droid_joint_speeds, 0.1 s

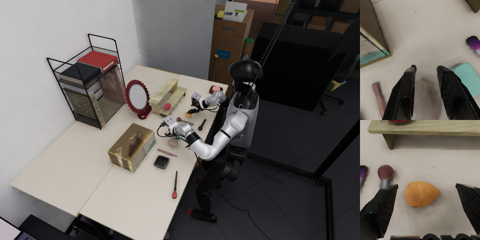R joints -18 -4 6 -38 58 77 -62, 299 -98 61, 79 0 -61, -1 -100 0, 71. L joints -39 57 -22 -12 -74 61 13, 343 148 66, 62 -32 -72, -45 -89 1, 26. Camera -14 859 974, 26 -65 -71, -93 -37 0

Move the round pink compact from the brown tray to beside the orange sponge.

[-0.02, 0.05, -0.93, -0.13, 1.05, 0.71, -0.42, 0.12, 0.00, 0.00, 0.00, 0.00, 0.00, 0.00, 0.00, 0.68]
